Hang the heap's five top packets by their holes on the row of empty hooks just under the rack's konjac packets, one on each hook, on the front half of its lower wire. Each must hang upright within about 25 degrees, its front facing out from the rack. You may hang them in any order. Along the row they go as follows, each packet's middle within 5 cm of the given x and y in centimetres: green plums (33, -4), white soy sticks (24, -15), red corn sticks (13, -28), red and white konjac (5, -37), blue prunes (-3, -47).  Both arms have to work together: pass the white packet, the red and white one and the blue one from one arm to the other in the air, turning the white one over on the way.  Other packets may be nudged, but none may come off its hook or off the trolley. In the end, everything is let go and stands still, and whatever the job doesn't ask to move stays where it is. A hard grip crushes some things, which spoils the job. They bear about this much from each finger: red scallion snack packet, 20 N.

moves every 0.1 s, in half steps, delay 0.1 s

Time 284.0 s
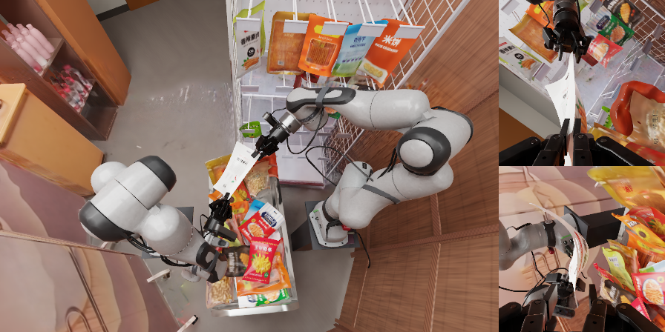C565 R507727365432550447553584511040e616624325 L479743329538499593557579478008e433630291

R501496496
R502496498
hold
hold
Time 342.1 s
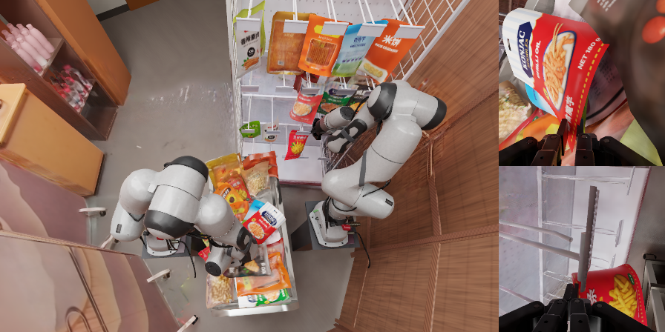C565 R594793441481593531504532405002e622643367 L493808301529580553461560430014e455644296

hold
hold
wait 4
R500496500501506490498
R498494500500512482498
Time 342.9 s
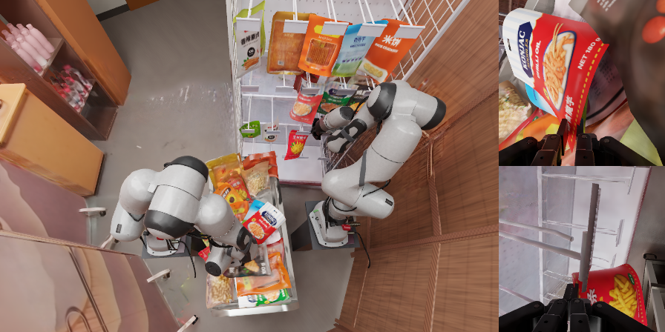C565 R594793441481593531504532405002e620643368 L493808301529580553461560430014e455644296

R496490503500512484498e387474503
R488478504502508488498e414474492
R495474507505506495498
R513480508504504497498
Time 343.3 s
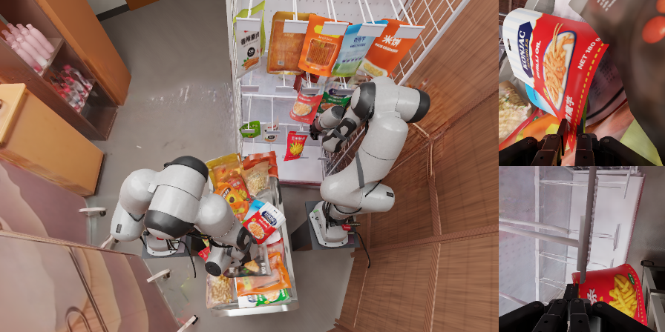C565 R591794442489595530504531405002e609642370 L493808301529580553461560430014e455644296

R521488505
R519492507
R516496510502506502498
R510500513503506504498
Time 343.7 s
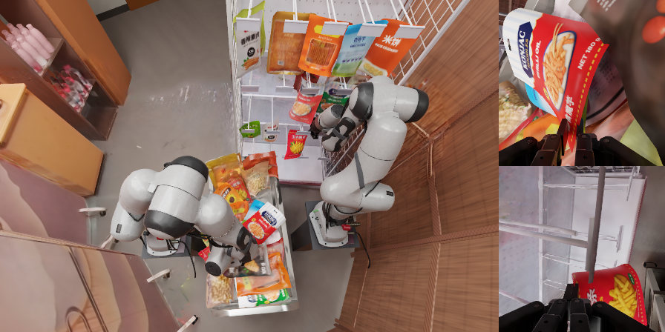C565 R593794443490595531503531405002e608642370 L493808301529580553461560430014e455644296

R506500511503506504498
R506504515503508506498
R507506521503510508498
R507506521503510508498
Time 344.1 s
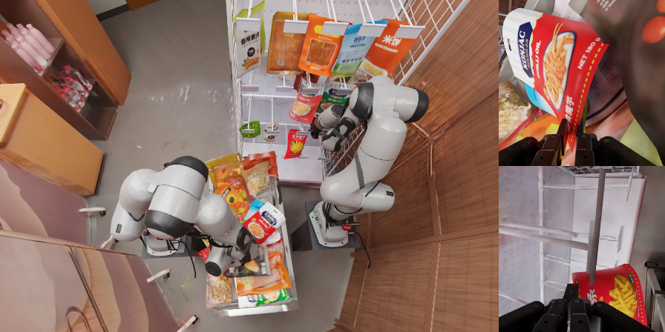C565 R593794443490595531501531405002e608642370 L493808301529580553461560430014e455644296

R505504522505508507498
R505502522505506507498
R505500522505506505498
R505500522505506505498
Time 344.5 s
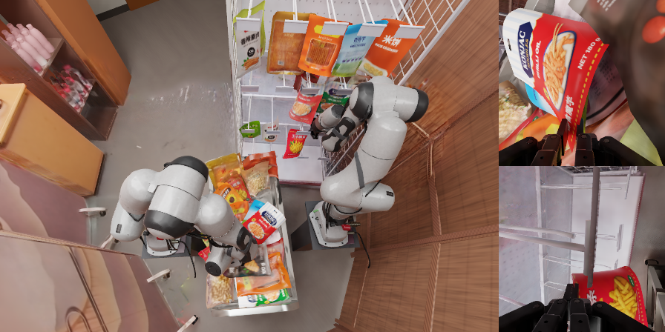C565 R593795443489595531499531405002e608643370 L493808301529580553461560430014e455644296

R505500522505504505498
R505498522505504505498
R500500500500500500498
hold
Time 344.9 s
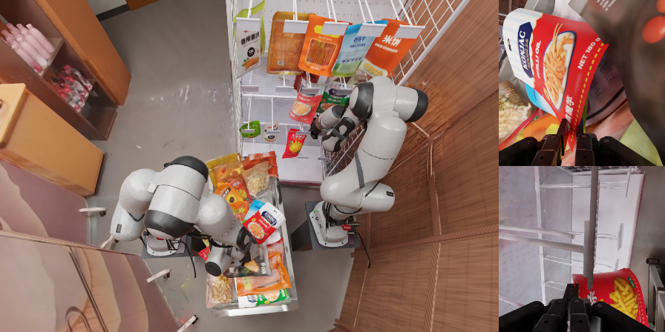C565 R593795443489594531498531405002e608643371 L493808301529580553461560430014e455644296

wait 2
R502494500500498498498
R504488497501494496498
R505484495501494496498
R507480493503492494498
R506478487503492494498
R505476481501492496498
R505476481501494496498e497478476
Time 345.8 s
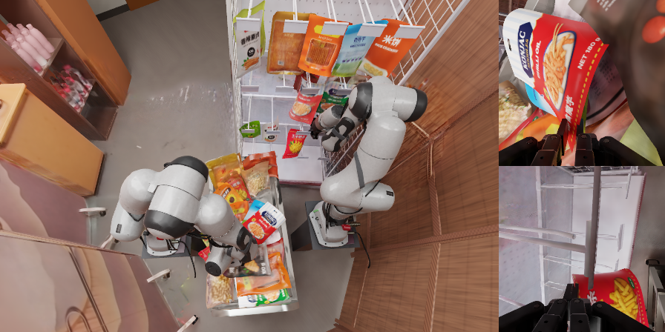C565 R593795443489594531499531405002e608643371 L493808301529580553461560430014e455644296

R505478481502494498498
R505478481
R505478481
R505478481
R505480481
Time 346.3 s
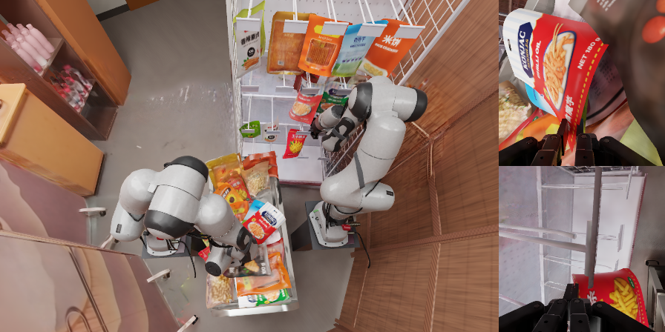C565 R593795443489594531500531405002e608642370 L493808301529580553461560430014e455644296

R506482483
R506488485
R507496489
R505504493
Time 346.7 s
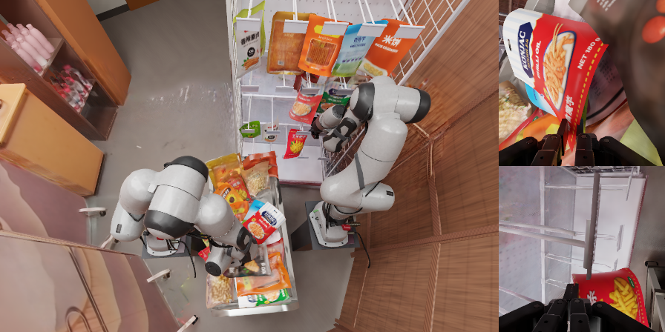C565 R593792442489594532502532405002e607640368 L493808301529580553461560430014e455644296

R504508497
R500508502
R499506504
R497506505
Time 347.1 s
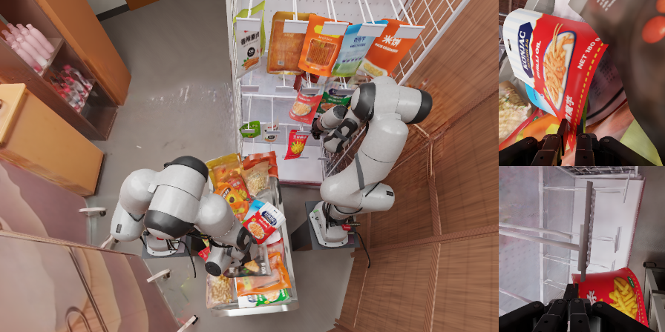C565 R594792440490594531502532405002e608640367 L493808301529580553461560430014e455644296

R497506505
R497506505
R497506505
R497506505
R497504506
R497502508
R499500508
R499500506
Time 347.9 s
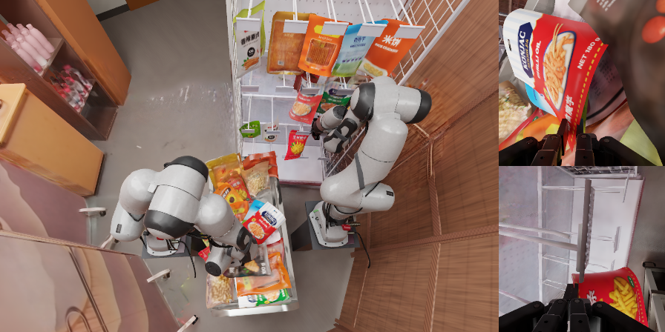C565 R594792441490594531502532405002e608640368 L493808301529580553461560430014e455644296

hold
hold
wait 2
R502504498501504494498
R504508497501508490498
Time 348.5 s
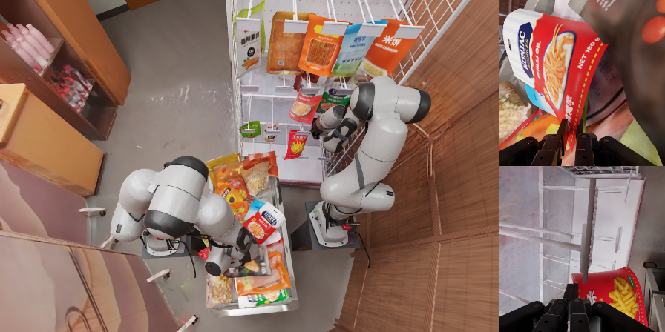C565 R594792441490594532502532405002e605641368 L493808301529580553461560430013e455644296

R500506498501508490498
R493504493499504494498
R499502494
R510502497
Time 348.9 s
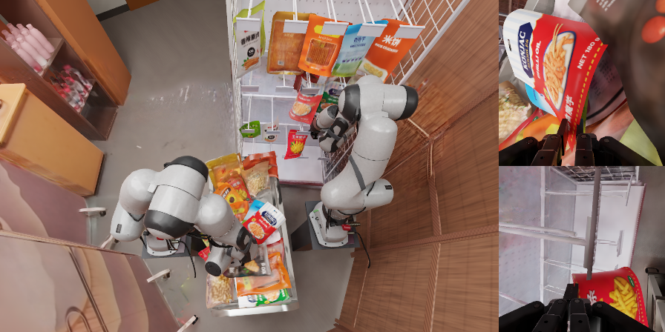C565 R592793442495595532502532405002e599641369 L493808301529580553461560430013e455644296

R516502500
R513504504
R511506509500506502498
R508508513501508504498
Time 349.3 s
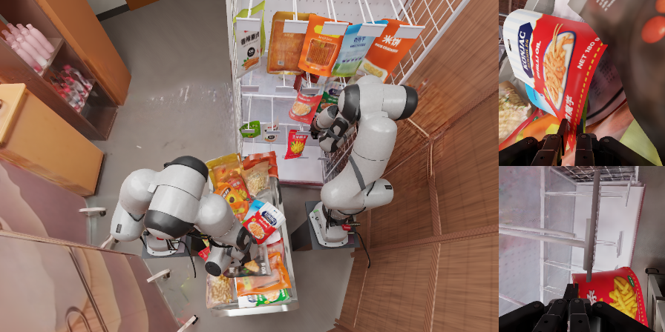C565 R593794443495595532502532405002e599641370 L493808301529580553461560430013e455644296

R506508511501506504498
R504510516501510506498
R505512520501512508498
R505510520501512508498
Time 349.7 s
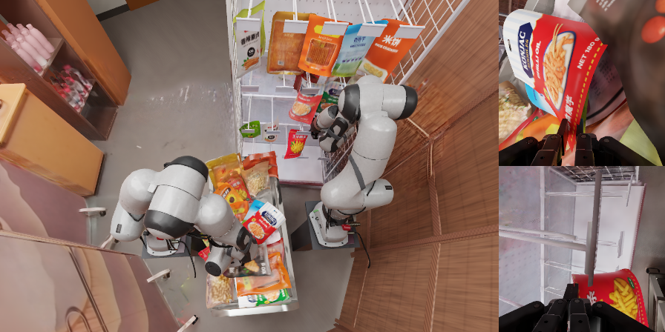C565 R594795443495595532500532405002e600642370 L493808301529580553461560430013e455644296

R505508520501510508498
R507504519503510506498
R506502517503508504498
R506500517503508504498
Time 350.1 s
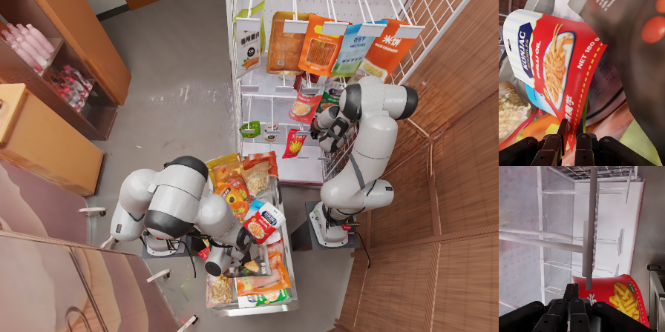C565 R593796443493595532498532405002e601643371 L493808301529580553461560430013e455644296

R506500517503508504498
R506500517503508504498
R506498517502508502498
R506498517502506502498
R506498517502506502498
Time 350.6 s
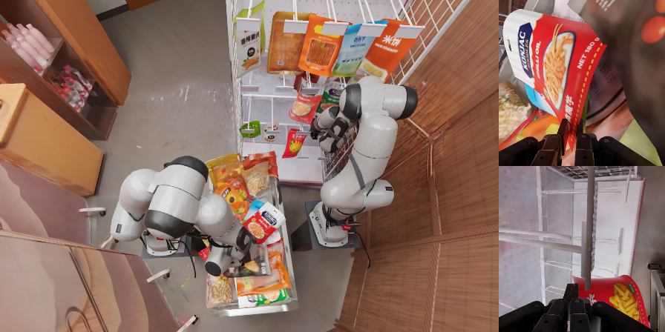C565 R593796443493594532497532405002e601643372 L493808301529580553461560430013e455644296

R506494511502502498498
R507490505501500496498
R506488501499498496498
R505486495499496494498
R505484493499496494498
R506482487499496494498
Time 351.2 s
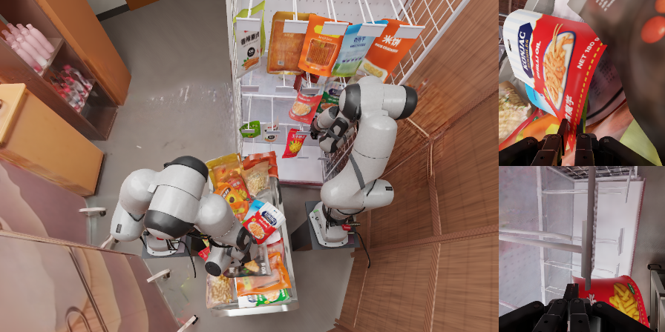C565 R593796443493594532498532405002e600643372 L493808301529580553461560430013e455644296

R506480483499496494498
R505480481499496494498
R505480481499496494498
R505480481
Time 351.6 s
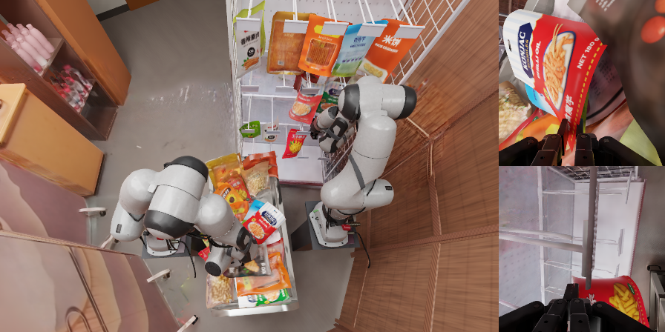C565 R593796443494594532499532405002e600643371 L493808301529580553461560430013e455644296

R505480481
R505482481
R505482481
R505484481
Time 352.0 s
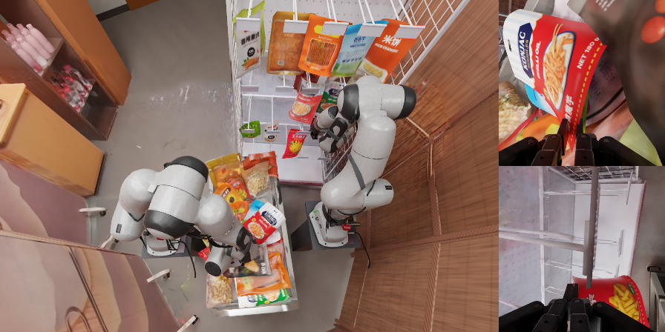C565 R593795443494594532500533405002e599642371 L493808301529580553461560430013e455644296

R503490481
R504496485
R501500492
hold
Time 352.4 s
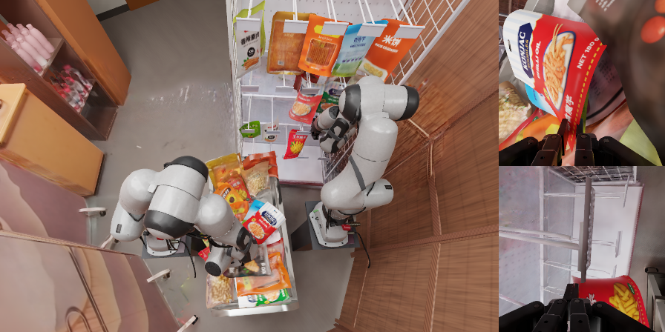C565 R594793441495595532501532405002e599640368 L493808301529580553461560430013e455644296

R500504502
R501504504
R501504504
R501504504
R501504504
R501504504
R501504504
R501504504
R501504504
R501504504
R501504504
R501502504
R501502504
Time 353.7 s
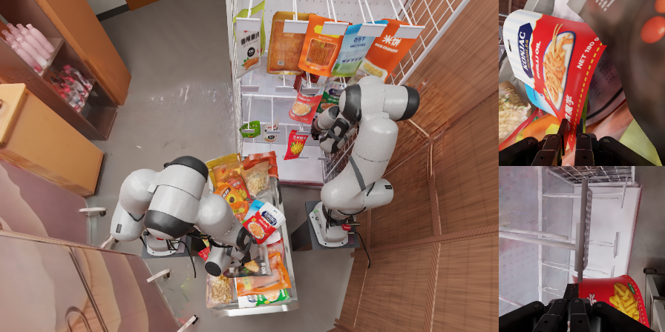C565 R594793440496595531501532405002e599640368 L493808301529580553461560430013e455644296

hold
hold
hold
hold
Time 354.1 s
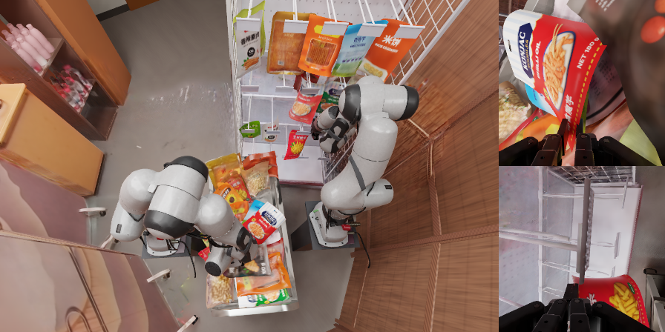C565 R594793441496595532501532405002e598641369 L493808301529580553461560430013e455644296

hold
R496498501500506488498
R492498503499512476498
R488498502499512478498e391498483
R477498497498508484498e415498483
R485502494499506492498
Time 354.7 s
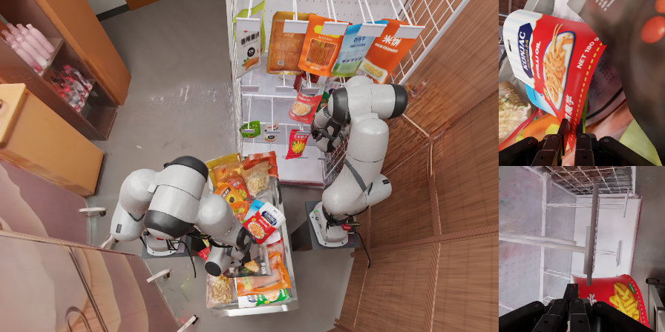C565 R594793443504595532502532405002e590641368 L493808301529580553461560430013e455644296

R503502495500508498498
R514504500500510500498
R509504505500508500498
R503506510500510502498
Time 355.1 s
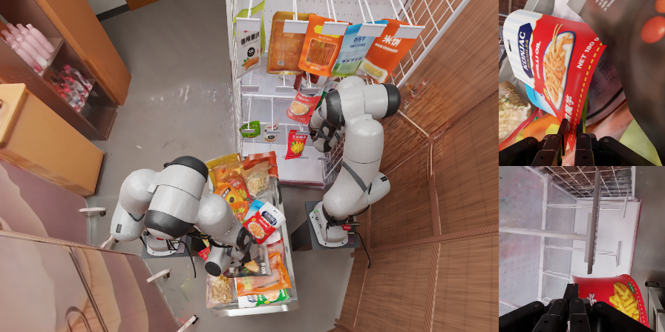C565 R594794442507595532503532405002e585641368 L493808301529580553461560430013e455644296

R500508516501512504498
R498508514501512504498
R496510517501514508498
R497512521501514508498
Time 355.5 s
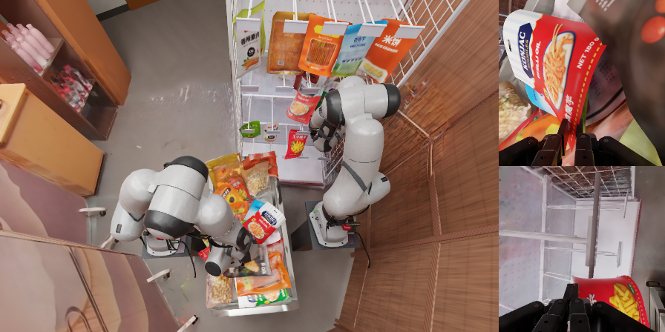C565 R594794443506595531501531405002e586642368 L493808301529580553461560430013e455644296

R497510523501514508498
R497508523503512506498
R499504522503510504498
R499504520503510504498
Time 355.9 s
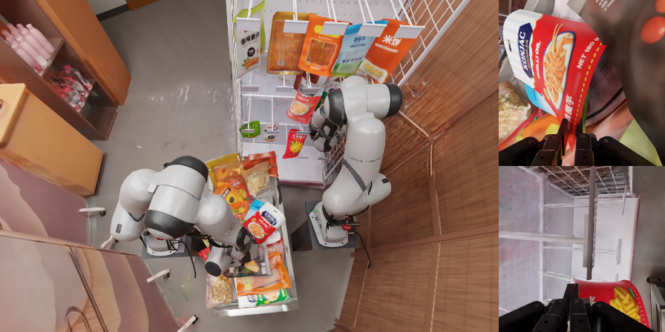C565 R594795443505595531498531405002e588642369 L493808301529580553461560430013e455644296

R499502520503510504498
R499502520503510504498
R499502520503510504498
R499502520503508504498
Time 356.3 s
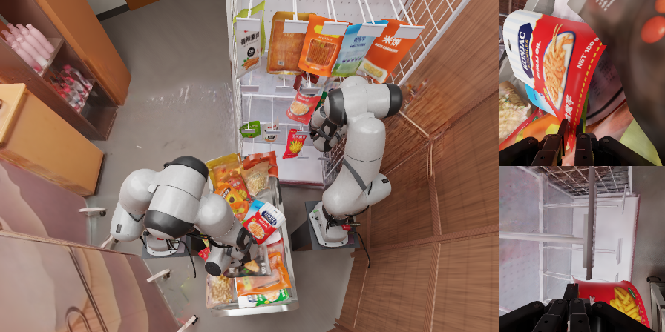C565 R594795443505595531498531405002e588642369 L493808301529580553461560430013e455644296

R499502520502508502498
R499502520502508502498
R499502520502508502498
R498498514502506500498
R499494508502502498498
R499490504501500496498
R498488498
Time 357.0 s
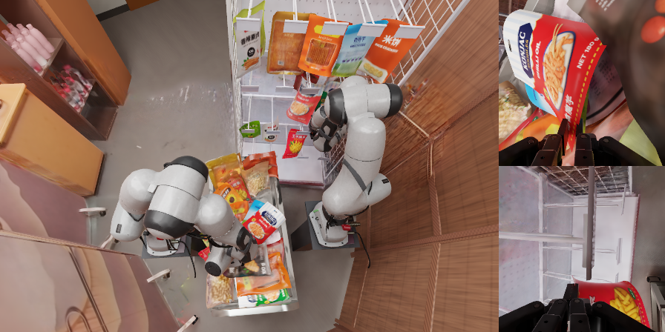C565 R594795443505595531498531405002e588642369 L493808301529580553461560430013e455644296

R497488496501498496498
R499486490
R498486484
R498486482
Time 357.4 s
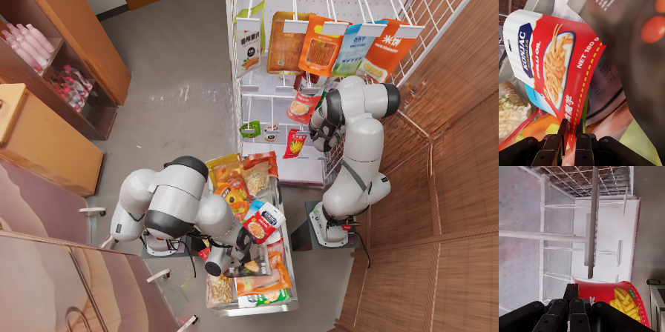C565 R594795443506595531500531405002e586642369 L493808301529580553461560430013e455644296

R498488484
R496488484
R496488484
R494488485
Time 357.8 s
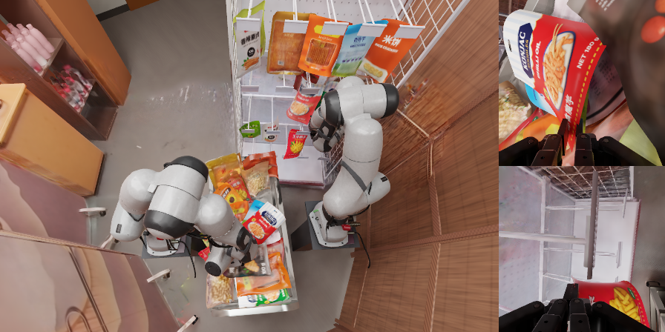C565 R594795443507595531500531405002e585642368 L493808301529580553461560430013e455644296

R494488485
R494488487
R495490491
R497492496
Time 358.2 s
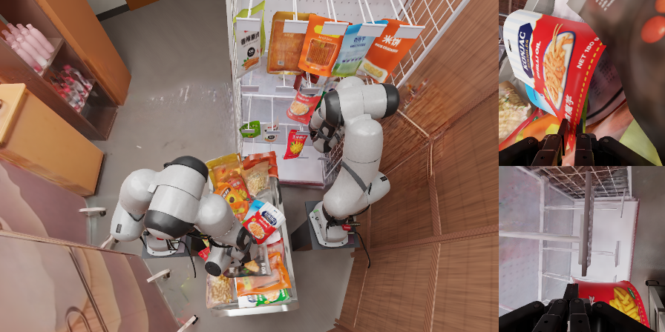C565 R594794442507595531499531405002e585641367 L493808301529580553461560430013e455644296

R500496500
hold
hold
hold
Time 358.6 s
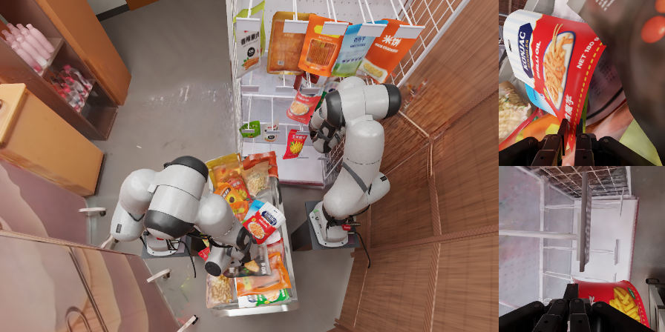C565 R593793441506595532499532405002e585640366 L493808301529580553461560430013e455644296

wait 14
R498500502
hold
hold
hold
R502498502499502490498
R506496501499504480498
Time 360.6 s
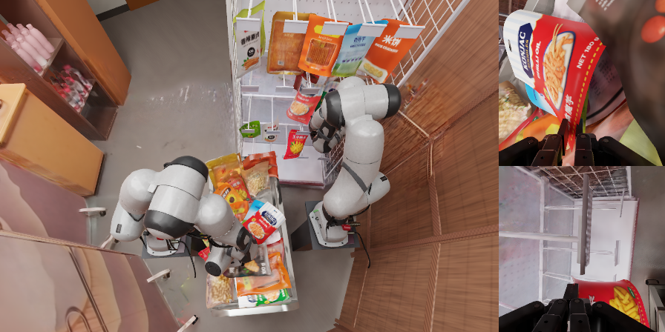C565 R594793441507595532499532405002e584640366 L493808301529580553461560430012e455644296

R506496501498504482498
R502498498498502486498
R504500501497504492498
R517500506499506494498
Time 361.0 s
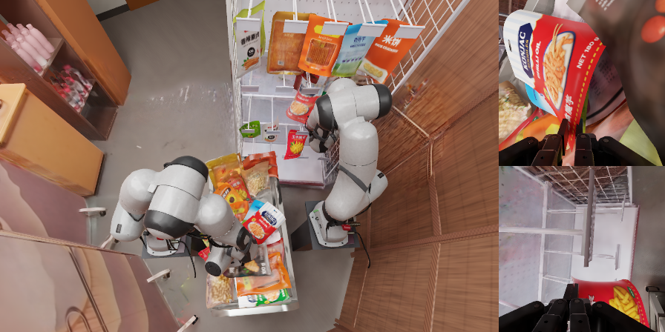C565 R592793442512594532502532405002e578641365 L493808301529580553461560430012e455644296

R517500510499506494498
R516502512499506496498
R512504513498508498498
R510508515498510500498
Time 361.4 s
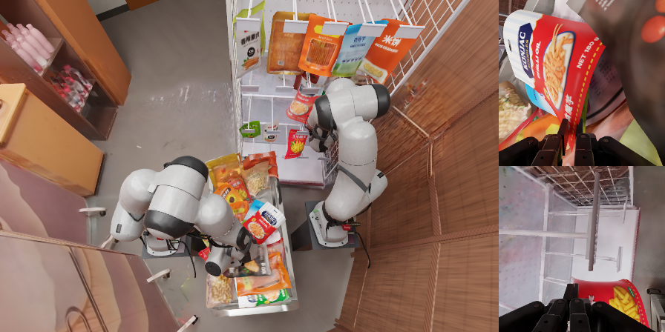C565 R594793443513594532502532405002e578642366 L493808301529580553461560430012e455644296

R508506511498510500498
R506508511498512502498
R504510512499512504498
R501510508499512504498
